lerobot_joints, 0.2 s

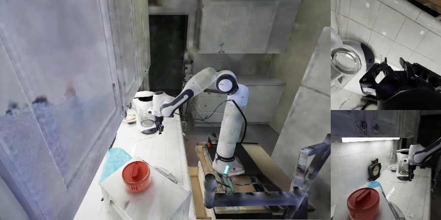R joints -24 -2 0 -134 -6 136 -41, 467 -214 282, 2 -8 -100, -38 92 -8, 50. Camera 454 827 999, -3 -89 -45, -100 4 0
{"j1.pos": -23.6, "j2.pos": -1.7, "j3.pos": 0.4, "j4.pos": -134.2, "j5.pos": -5.8, "j6.pos": 135.6, "j7.pos": -40.6, "grip.pos": 57}

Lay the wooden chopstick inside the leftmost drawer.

{"j1.pos": -23.8, "j2.pos": 0.9, "j3.pos": 0.2, "j4.pos": -132.1, "j5.pos": -5.3, "j6.pos": 136.2, "j7.pos": -41.3, "grip.pos": 27}
